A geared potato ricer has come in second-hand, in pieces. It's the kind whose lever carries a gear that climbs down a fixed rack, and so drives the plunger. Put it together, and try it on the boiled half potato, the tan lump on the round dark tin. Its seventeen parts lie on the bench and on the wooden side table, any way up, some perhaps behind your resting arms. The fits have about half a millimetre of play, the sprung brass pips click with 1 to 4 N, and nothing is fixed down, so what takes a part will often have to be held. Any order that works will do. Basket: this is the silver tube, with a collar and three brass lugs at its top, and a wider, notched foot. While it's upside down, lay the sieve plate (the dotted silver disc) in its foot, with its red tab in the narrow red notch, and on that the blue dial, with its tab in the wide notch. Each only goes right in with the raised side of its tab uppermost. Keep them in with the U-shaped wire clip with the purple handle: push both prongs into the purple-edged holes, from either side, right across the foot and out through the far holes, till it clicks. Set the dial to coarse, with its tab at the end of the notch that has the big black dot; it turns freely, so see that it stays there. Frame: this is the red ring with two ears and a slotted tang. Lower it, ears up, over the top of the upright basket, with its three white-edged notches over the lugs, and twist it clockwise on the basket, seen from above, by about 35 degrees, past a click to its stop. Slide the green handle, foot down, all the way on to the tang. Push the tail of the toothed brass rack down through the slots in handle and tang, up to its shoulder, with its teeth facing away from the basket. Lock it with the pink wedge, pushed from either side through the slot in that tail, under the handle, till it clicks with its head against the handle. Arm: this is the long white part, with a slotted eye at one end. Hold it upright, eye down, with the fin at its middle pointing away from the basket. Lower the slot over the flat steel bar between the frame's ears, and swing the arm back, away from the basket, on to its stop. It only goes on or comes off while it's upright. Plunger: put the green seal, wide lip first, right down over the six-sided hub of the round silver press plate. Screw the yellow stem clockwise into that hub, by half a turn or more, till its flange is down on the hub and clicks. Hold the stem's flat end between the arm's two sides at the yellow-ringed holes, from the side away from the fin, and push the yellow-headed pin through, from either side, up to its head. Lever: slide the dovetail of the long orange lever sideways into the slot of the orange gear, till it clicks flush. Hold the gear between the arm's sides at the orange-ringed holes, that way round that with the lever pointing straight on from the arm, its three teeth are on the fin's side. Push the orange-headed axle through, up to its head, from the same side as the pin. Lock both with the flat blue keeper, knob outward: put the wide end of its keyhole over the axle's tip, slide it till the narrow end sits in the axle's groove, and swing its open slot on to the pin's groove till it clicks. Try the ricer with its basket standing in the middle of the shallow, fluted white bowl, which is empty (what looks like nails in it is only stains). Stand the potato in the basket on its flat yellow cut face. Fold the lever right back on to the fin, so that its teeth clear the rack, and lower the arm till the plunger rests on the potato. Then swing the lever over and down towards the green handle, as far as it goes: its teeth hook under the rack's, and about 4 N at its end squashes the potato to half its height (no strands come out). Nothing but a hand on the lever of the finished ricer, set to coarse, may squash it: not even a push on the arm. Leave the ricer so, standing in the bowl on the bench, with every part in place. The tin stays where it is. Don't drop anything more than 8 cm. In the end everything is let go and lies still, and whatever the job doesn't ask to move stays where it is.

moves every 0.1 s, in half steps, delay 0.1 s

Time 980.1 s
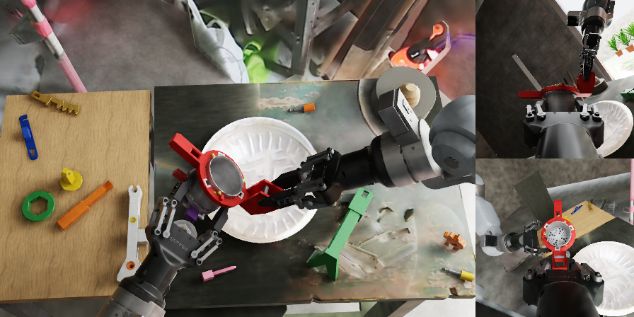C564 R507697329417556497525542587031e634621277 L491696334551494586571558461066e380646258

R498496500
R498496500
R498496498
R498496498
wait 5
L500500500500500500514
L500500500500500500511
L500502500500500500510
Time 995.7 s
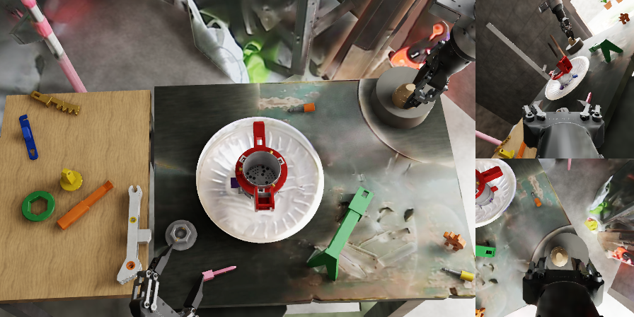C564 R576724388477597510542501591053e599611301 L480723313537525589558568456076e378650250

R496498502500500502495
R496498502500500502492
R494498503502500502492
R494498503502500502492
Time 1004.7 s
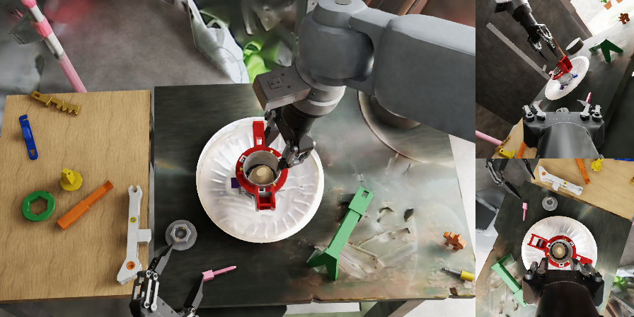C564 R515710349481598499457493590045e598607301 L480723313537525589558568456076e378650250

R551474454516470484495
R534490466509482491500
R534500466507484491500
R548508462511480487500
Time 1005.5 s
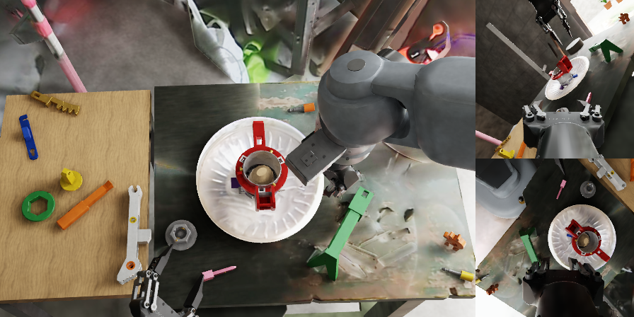C564 R532711336498599512432489573040e607597294 L480723313537525589558568456076e378650250

R534532466505482487500e511504495
R535536472507482487500e506508499
R532540466505484487500
R520524478503490492500
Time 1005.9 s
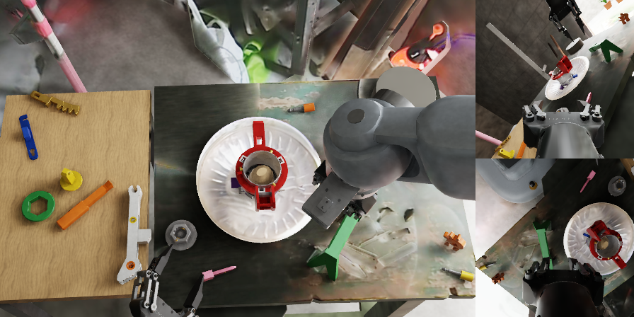C564 R539717331504598517423492564040e609597294 L480723313537525589558568456076e378650250

R514520482501492494500
R511522489503490494500
R511524487501490492500
R509520487501492494500
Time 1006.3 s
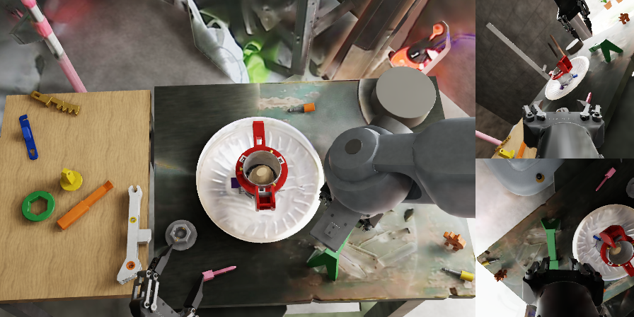C564 R542721329508598520419495559040e608597294 L480723313537525589558568456076e378650250

R507516491502494496500
R507514491
R505512493500496496500
R505512493502496496500
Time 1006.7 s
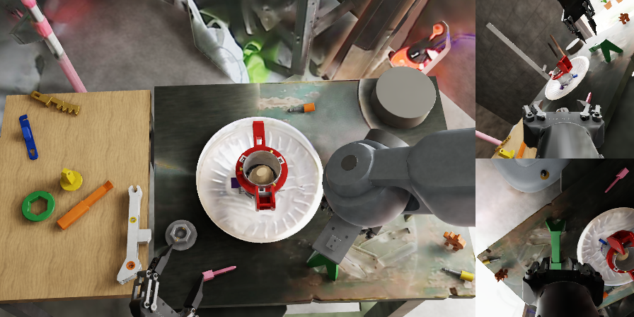C564 R544724328510597521417496556040e607598295 L480723313537525589558568456076e378650250

R503512494502496496500
R503510494
R502506496
R500502498
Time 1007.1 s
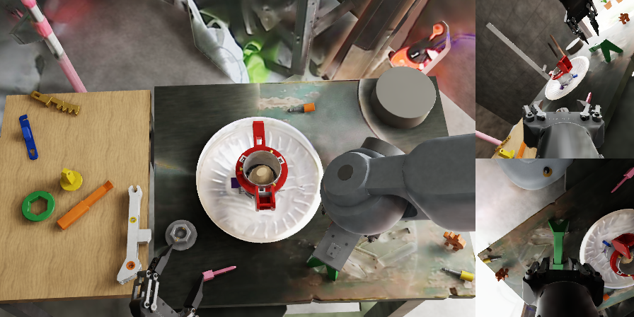C564 R544725327511597522416497555040e605598296 L480723313537525589558568456076e378650250

R500502498
hold
R500518502500498498500
R502530504
R504530502
R504524504
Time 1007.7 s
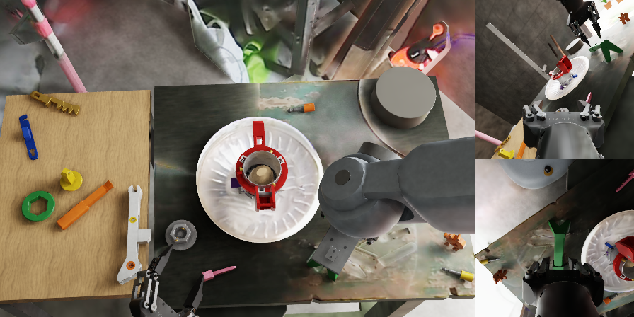C564 R545729327512597522416498554040e604600297 L480723313537525589558568456076e378650250

R503520506
R502518504
R500512502e504518502
R500510502e506520501
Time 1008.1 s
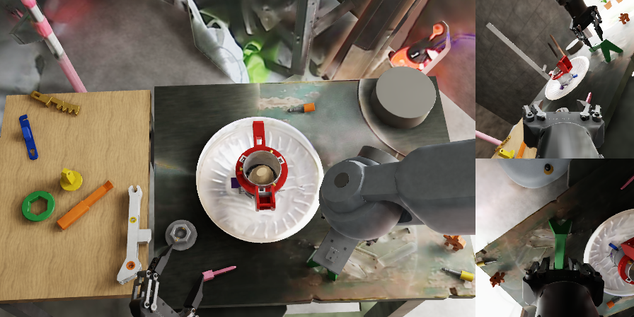C564 R546732328512597522416498554040e604603297 L480723313537525589558568456076e378650250

R498510502
R498510504
R498510504
R498508502
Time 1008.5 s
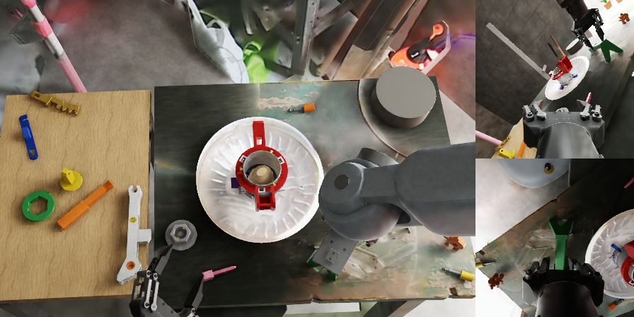C564 R546734329512597522416498554040e605605298 L480723313537525589558568456076e378650250

R500508502
R500506502
hold
R498502498498498500460
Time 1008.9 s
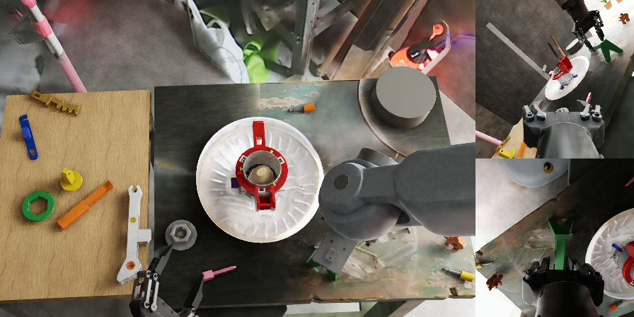C564 R546735329512597522416498554040e605606298 L480723313537525589558568456076e378650250

R498502498498498500460
R500500500500500500472
R500500500500500500480
R500500500500500500479
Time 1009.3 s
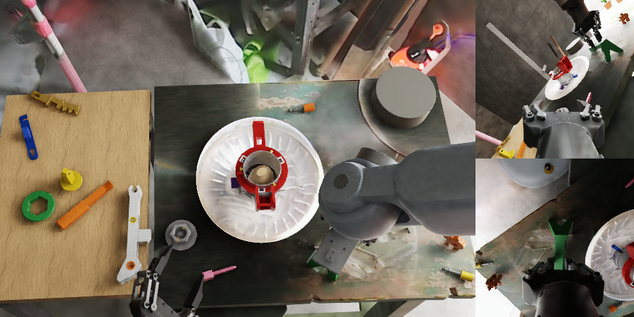C564 R546735329512597521416498554022e605604297 L480723313537525589558568456076e378649250

R500500500500500500479
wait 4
R500478500 L495492505504506514500
R500456498 L489486507505514528500
R496444500498486500490 L485480510508518531500
R494446503498472500490 L489478509508518531500
R498460504500466498490 L489480511508518533493
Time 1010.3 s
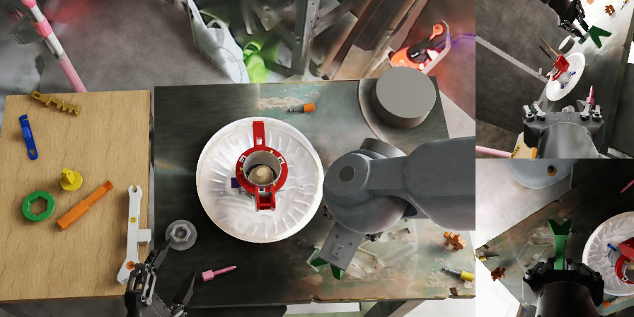C564 R545727329510597521411499545022e607600295 L478721314541530586537581454076e375641249

R500474502498464498490e516482484 L491478511510518531493
R502482500498464498490e518488486 L489480509510518531492
R500478502498464498490 L491480509510518531500
R496478500500462498490 L491478511510520531500
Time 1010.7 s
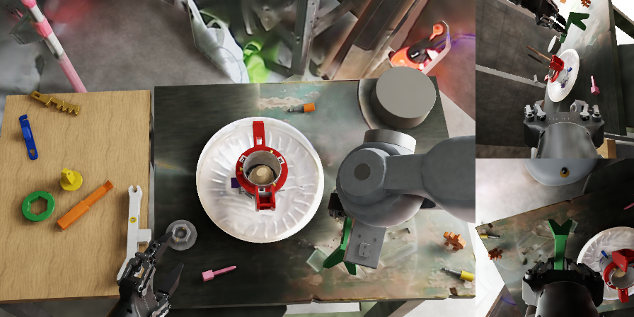C564 R545722329505597522402501520022e610595292 L476718316546535582510590457068e373632246

R500480502500464498490 L493478511509520529500
R502480500500464498490 L493478513511520529500
R502480502500464498490e520492484 L497478510511520529500
R500480500500464498490e522496483 L495478513511520529493
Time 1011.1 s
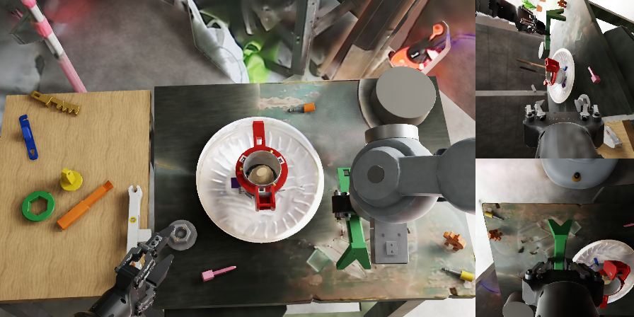C564 R545718329501597523400503492022e612591289 L475714318550540577484592464067e371623242

R496480500502464500490 L497476512511522529493
R496478502502462498490 L501478510513522529495
R498478500502462498490 L503478510513522527500
R500480502502464498490 L507478509511524527500
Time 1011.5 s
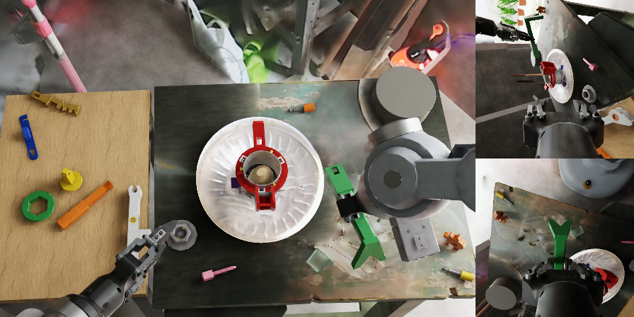C564 R544715330496597523406504465022e616589286 L474711319553544572460588476061e371618238

R502480500502464498490 L505476511513524527500
R500480502504464498490 L509476511515524524493
R500480502504464498490 L509480509515524524493
R500480500504464498490 L511480509515524524493
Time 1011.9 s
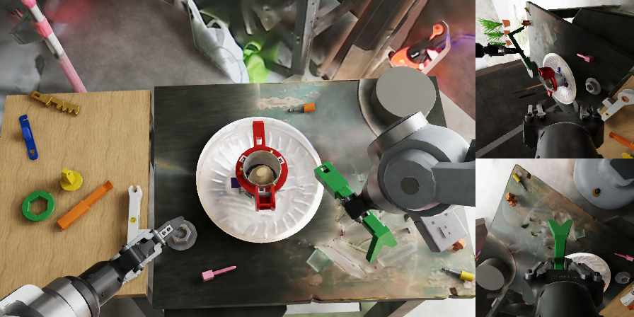C564 R544711330491597523419507441022e619587282 L476707321557548567440580493056e371614235

R500480500506464499490 L513480509513524525500
R498480500506464499490e496462480 L515478508515526524500
R496478500504464498490e484450484 L517478510515526524500
R503478506507464495490 L519480510515526522495
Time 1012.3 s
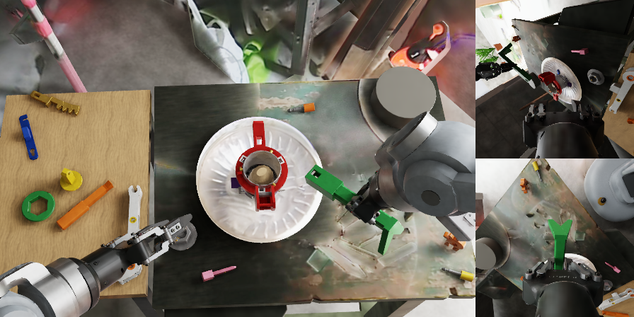C564 R544707330485596524438510422022e620583279 L478704322559553561427567513053e371614234

R504480504508464497490 L523478509517528522495
R502482498506464497490e486458482 L525480507517528522493
R500480500506464497490e472444483 L525482509516526520500
R502478504509464495490 L527482509516528520500
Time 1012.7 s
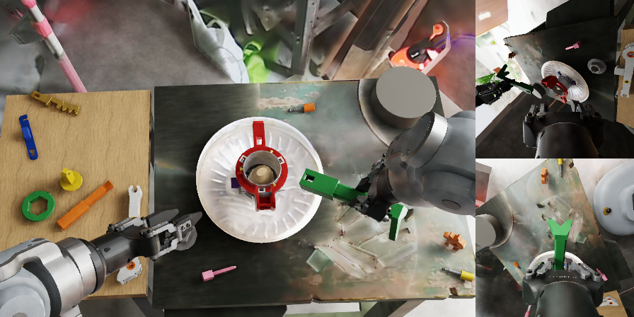C564 R543703331480595524462515409022e619577275 L483701324562556555422552535046e371615235

R504480504510466497490 L529482507516528520500
R500480500508464497490 L529480509516528520500
R500480502508466497490e486468482 L531482508516528518500
R499480506510466499490e488470481 L533482510518528518500
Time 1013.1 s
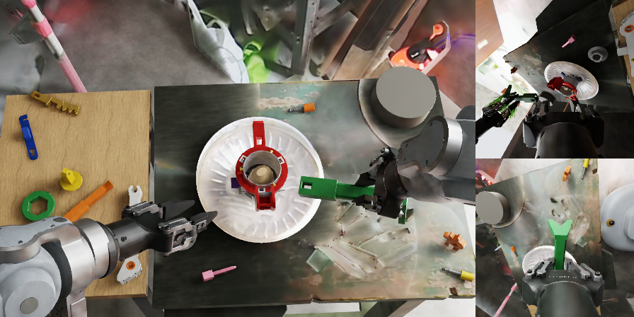C564 R543700331476594524487521403022e617571272 L489698324565559548425536556045e371619238

R503480506512464497490 L535484508518530518500
R502488502506480497490 L537482508518530516500
R500494502 L535484508518530516500
L537484508516530516500
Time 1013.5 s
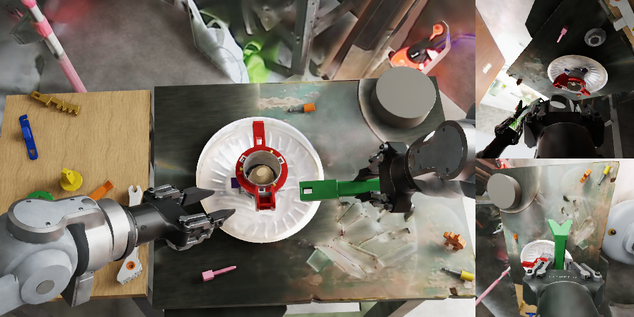C564 R543697331474593524502526403022e616567270 L496695325567562541437518575045e372625245

L539484508518530516500e512546537
L541482509518530514500e515548539
L541486505516530512500
L541486507518530512500
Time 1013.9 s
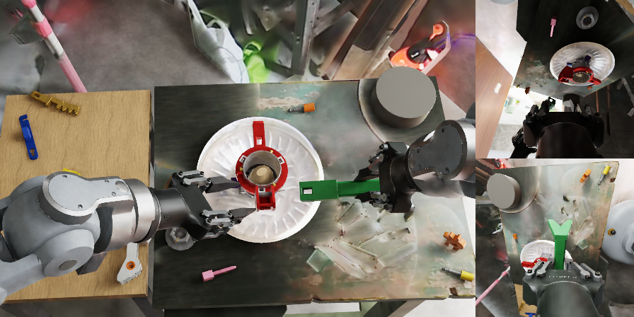C564 R543697331474593524502526403022e616567270 L504692326568565534454502589045e375633253

L541486507519530512500
L543486505518530512500
L543488505518530512500
L545488507519532510500
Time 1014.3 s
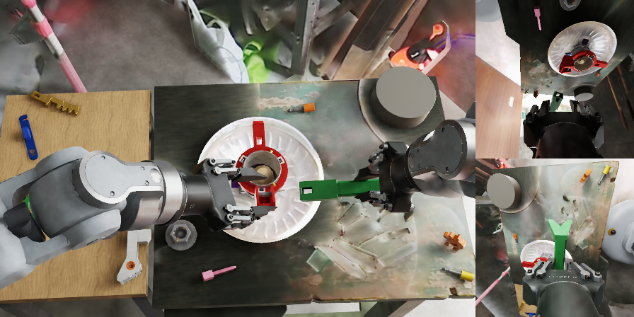C564 R543697332474593524502526403022e615567270 L513689327569567527476486596045e379638263

L543490505517532510500
L527492505509518505500e517488538
L521504508504508502500e513488529
L519516508504504504500
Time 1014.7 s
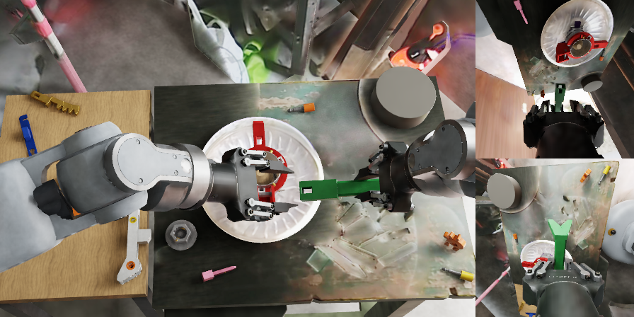C564 R543697332474593524502526403022e615567270 L519689328570568522491477597045e384639271

L523514505502504502500
L519510504502504502500
L515508504
L512506503502504502500
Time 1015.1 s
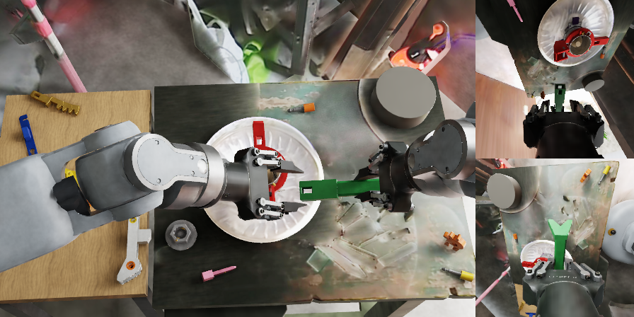C564 R543697332474593524502526403022e615567270 L524691328570568522494476597045e386639275

L511506505e506484515
L511506505e506482515
L510506503502502500500
L510506503502504500500
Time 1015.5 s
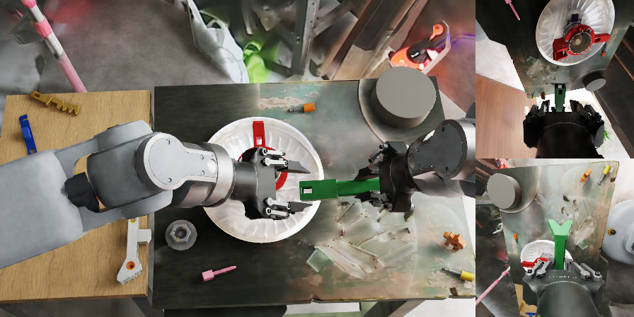C564 R543697332474593524502526403022e615567270 L526692329569569521495475597045e387638278

L506504501
hold
hold
hold
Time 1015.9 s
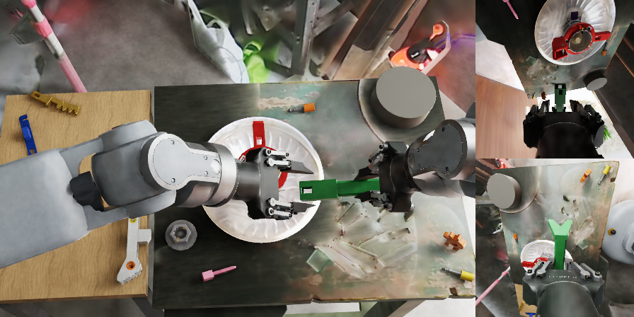C564 R543697332474593524502526403022e615567270 L526693329570569521497474597045e389639279

L513510505
L523520509
L519520506
L515518506
L513516507e512492517
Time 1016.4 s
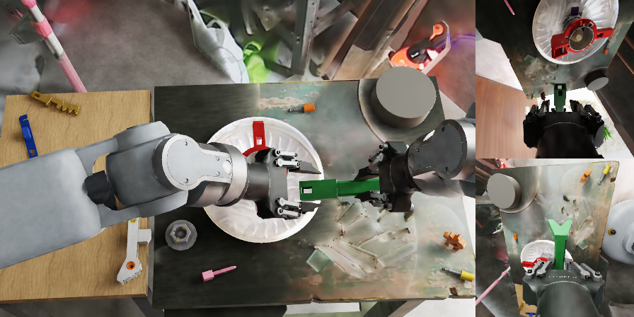C564 R543697332474593524502526403022e615567270 L530696331570569521497474596045e391640282

L512516503e510490517
L506508503
L506506501
L506506503
